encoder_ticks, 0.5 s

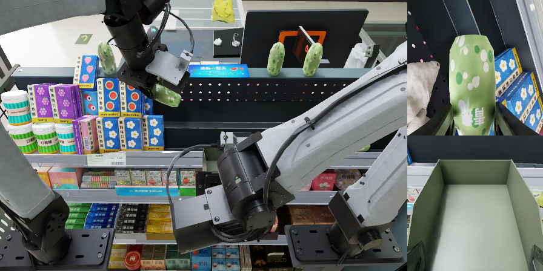R joints 101 85 49 -61 48 104, 83 -55 109, 75 5 -66, 3 -100 -5, 84. L joints -32 90 80 -64 0 83, 286 96 181, 24 -17 -96, -87 41 -29, 34. Camera -232 2 566, 69 -2 -72, -2 -100 1
3199,3014,2601,1349,2596,3233,84,1679,3068,2961,1323,2053,2991,34

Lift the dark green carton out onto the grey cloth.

3058,2936,2694,1302,2628,3032,80,1706,3040,3039,1259,2075,3097,29
